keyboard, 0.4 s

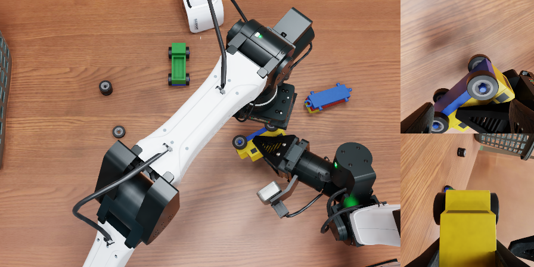R 127 799 263, -81 21 55, -25 -97 1, 31. L 129 741 290, 21 98 -4, 92 -21 -33, 55. Camera 916, 2 94 33, 100 -2 0

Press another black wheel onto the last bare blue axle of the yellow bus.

R> d2 w2 k8 e2 j5 x31 L> a44 r3 w16 i4 e4 j3
